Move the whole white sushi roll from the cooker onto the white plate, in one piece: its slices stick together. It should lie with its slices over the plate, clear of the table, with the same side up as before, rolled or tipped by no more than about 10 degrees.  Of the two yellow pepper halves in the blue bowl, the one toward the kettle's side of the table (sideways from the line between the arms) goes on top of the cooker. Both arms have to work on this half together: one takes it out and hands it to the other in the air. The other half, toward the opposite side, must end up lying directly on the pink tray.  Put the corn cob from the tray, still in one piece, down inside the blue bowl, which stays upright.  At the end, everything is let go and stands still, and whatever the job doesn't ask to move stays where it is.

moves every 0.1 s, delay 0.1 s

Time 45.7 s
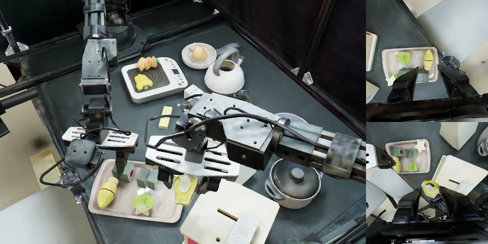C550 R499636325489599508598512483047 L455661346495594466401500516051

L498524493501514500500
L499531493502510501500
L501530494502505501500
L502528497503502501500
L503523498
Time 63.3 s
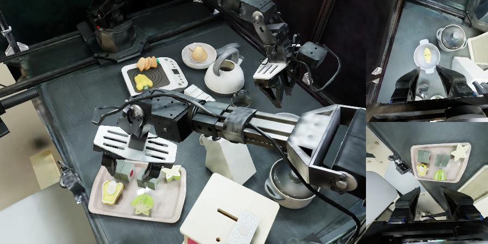C550 R470648339475597502596525487055 L562646390536588469436500423043

R497494500 L497499500
R497495501 L498500499
R497496500
R497497500
R498498502
R499498501
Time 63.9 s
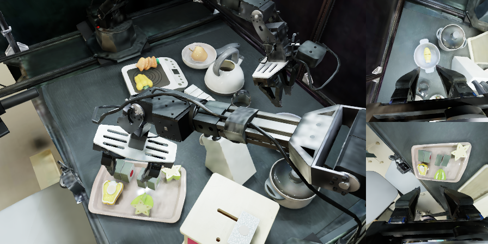C550 R469648339474597502596526486055 L561645390536588469436500423043

L498501499
R499499501
hold
hold
hold
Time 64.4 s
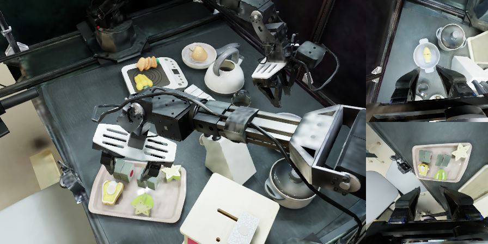C550 R469647339474597502596526487055 L561646390536588469435500424043

hold
hold
hold
hold
hold
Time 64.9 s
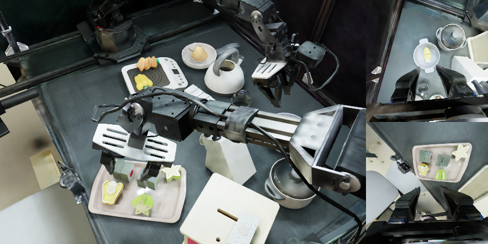C550 R469647339474596503596526487055 L561646390536588469435500424043

hold
hold
hold
hold
hold
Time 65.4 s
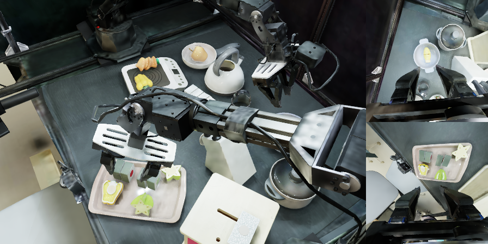C550 R469647339474596503596526487055 L561645390536588469435500424043

done
